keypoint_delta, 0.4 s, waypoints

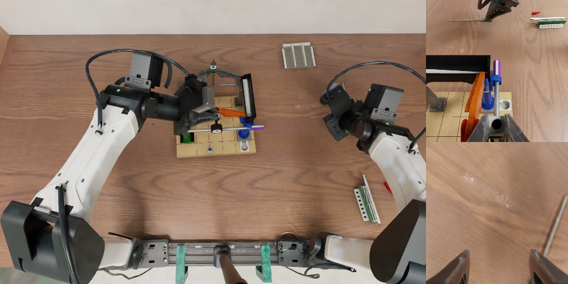R 355 673 322, -3 80 60, 81 -34 48, 44. L 3 553 262, 87 49 7, 8 0 -100, 12. Camera 784, 0 94 33, 100 0 0

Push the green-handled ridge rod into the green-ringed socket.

R600534565490495504514533455 L500500500499500512501500488
